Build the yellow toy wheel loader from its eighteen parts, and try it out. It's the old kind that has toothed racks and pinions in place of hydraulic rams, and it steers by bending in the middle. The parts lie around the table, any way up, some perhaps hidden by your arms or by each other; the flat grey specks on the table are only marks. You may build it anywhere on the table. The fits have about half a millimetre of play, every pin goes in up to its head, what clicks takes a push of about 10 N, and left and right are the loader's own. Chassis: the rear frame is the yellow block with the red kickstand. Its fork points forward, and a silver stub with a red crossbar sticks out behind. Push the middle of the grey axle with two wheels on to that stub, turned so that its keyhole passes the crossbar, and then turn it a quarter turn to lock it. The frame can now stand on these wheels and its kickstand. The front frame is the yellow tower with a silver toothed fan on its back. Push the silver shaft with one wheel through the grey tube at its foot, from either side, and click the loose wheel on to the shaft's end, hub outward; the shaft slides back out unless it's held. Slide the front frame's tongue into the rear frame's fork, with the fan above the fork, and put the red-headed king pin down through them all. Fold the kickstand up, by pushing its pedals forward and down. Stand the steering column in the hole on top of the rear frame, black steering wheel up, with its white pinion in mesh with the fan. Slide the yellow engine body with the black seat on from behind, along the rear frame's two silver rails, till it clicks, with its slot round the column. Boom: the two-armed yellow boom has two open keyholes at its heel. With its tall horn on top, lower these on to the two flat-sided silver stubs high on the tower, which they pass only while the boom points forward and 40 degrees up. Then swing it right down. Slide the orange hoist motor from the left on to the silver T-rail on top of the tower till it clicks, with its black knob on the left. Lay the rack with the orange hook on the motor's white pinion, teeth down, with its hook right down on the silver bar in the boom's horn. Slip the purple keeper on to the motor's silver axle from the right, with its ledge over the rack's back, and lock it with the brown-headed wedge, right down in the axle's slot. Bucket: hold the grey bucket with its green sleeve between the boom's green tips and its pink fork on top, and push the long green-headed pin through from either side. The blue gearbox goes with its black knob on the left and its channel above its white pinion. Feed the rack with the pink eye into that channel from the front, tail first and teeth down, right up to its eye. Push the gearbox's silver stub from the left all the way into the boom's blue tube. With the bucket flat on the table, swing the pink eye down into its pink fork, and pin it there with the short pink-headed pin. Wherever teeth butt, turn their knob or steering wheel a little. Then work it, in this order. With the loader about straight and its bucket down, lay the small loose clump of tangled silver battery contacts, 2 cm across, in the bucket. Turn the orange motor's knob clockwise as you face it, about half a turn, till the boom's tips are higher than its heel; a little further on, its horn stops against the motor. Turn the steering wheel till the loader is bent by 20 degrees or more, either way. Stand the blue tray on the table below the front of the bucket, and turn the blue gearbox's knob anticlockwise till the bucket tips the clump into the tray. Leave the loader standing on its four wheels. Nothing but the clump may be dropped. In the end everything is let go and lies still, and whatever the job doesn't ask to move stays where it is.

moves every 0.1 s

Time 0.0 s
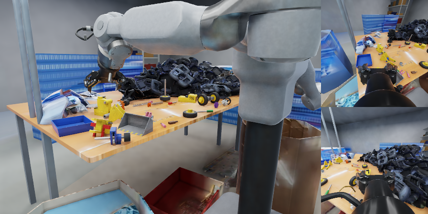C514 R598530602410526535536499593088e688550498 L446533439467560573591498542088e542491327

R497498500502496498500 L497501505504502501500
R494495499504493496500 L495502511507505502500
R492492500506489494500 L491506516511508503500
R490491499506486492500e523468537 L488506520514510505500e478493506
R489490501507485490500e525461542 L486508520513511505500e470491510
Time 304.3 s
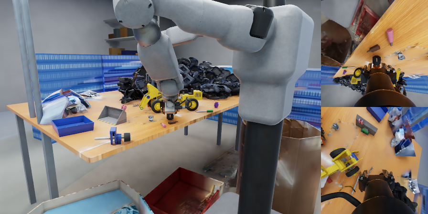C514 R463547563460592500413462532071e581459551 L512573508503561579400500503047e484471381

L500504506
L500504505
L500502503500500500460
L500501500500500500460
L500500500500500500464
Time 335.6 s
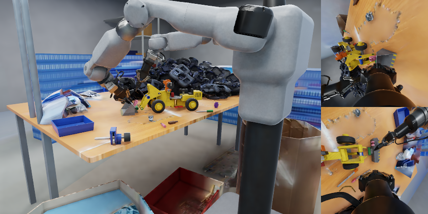C514 R462550556457590503411458483000e584472556 L462564534543565563427566483005e484464437

Re500507501
R500502499
hold
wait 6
L500499501499500501495
L501499502498500503495
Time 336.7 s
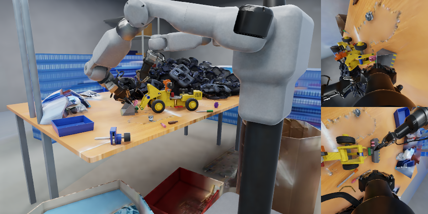C514 R461551556457590503411458483000e584473556 L462564534542566562426565482005e484463437

L501498502
L501499501
hold
hold
L504501500
L508501501
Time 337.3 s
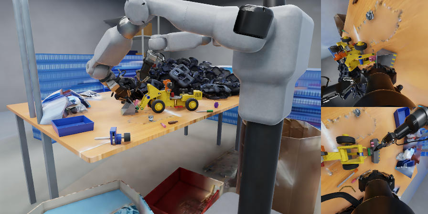C514 R461551556457590503411458483000e584473556 L463564535541567562425564481005e484462437

L507500501
L506499501
L506499502
L507499502
L507499502e503494505
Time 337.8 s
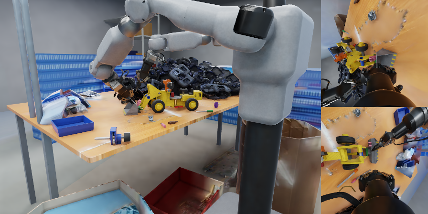C514 R461551556457590503411458483000e584473556 L466564535541567562425564481005e485460437

L507499502e504493506
L507501501
L504501500
hold
hold
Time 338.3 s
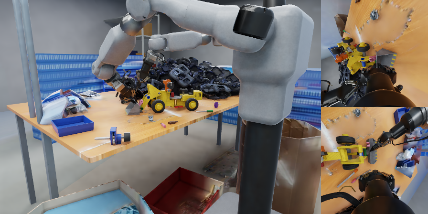C514 R461551556457590503411458483000e584473556 L469564536542567562425564482005e486458439

hold
hold
L499500499500499500495
hold
hold
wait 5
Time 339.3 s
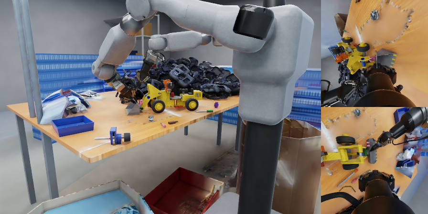C514 R461551556457590503411458483000e584473556 L469564536541567562425564481005e486458438

L500500500500499500517
L500500500500499500517
L500500500500500500514
hold
hold
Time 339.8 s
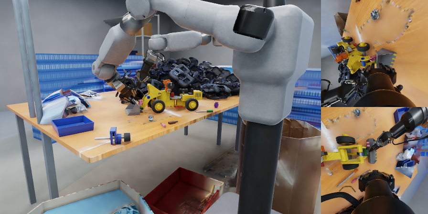C514 R461551556457590503411458483000e585473556 L468564536541567563425564481020e486457438

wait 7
R505492499502499501519 L499497497
R510485498505498502519 L497494495
R515475494509495504516 L494490491
R518471489511493505505 L493488489
R513481490507495503500 L495492492
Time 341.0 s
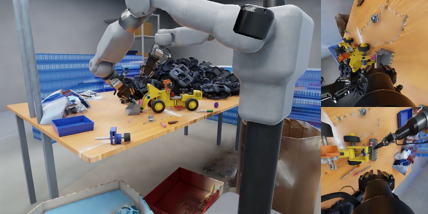C514 R468541556452587512414456474018e593467561 L466561533541567563425564481020e486455436

R514483489508494502500e516492508 L496491493
R520479492512493503500e522490509 L496488491
R516480491508494503500 L495490493e503491501
R518482488509493501500 L496489495e504490503
R524481491512492501500 L497488494
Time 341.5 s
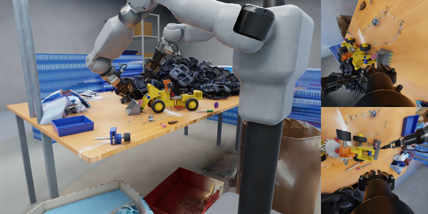C514 R476532553447582522419459458018e602461564 L464556530541567562425564481020e486452435

R520482491510493501500 L497488496
R524487491510493500500 L499494498
R529487490512491499500
R525488491509492499500
R526491489509491498500e520497505
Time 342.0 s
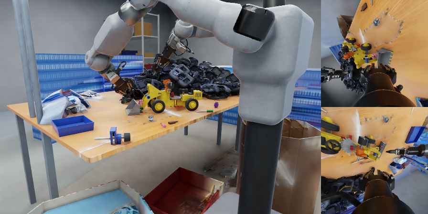C514 R489525551444577530425468442018e613454566 L464554529541567563425564481020e487450434

R532493491510490498500e524499506 Le503497507
R527494488508491498500 Le504497508
R528497489508491497500
R533499489508490496500
R530500491507492496500
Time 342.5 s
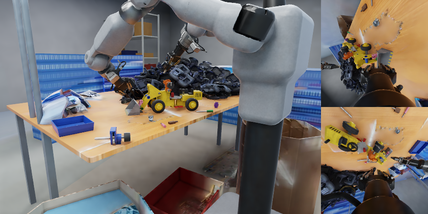C514 R502523548443576532433480429018e623453567 L464554529541567562425564480020e488450436

R529502490506491496500
R533505490506489495500e526507505
R529505491505491496500e523508504
R528508488504491496500 Le503498507
R532511488504490495500 Le503498507
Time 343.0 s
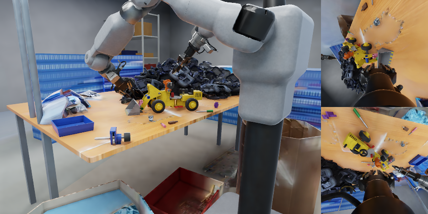C514 R518525544444577531445493417018e636455569 L464554529541566563426564481020e488449437

R527510491503492496500
R526511490503492496500
R530514490503490496500
R531516489502490495500e528516501
R531518489501491495500e527519501
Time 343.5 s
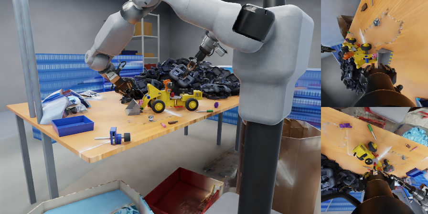C514 R533531540445580526458501409018e649459569 L464554529541567563425564481020e489449438

R530520488501490495500
R528519489500491496500
R527522489500491496500 Le503499506
R529524489500490495500 Le503499507
R523520490499493496500
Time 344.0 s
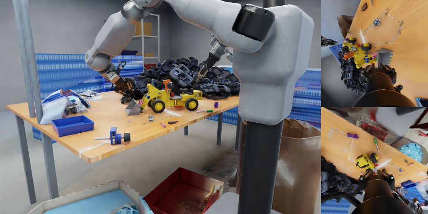C514 R546541537447583519473505404018e663467567 L464554529541567563425564481020e489448439

R521520491499493497500
R524525490499491496500
R521521491498493496500
R519522491498493497500
R521526491498491497500
